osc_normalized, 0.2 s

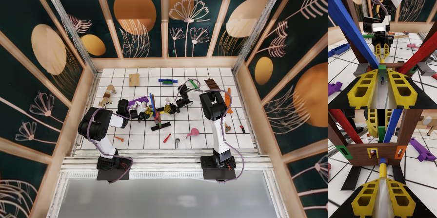R 335 -3 41, -27 86 -43, 95 30 -1, 10. L 303 95 92, 29 -92 -26, -95 -30 -1, 13. Camera -182 3 951, 51 1 -86, -1 -100 -1

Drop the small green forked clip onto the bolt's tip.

[0.000, 0.000, 0.000, 0.000, 0.000, 0.000, 0.81, 0.009, 0.003, -0.009, 0.000, 0.000, 0.000, 1.00]
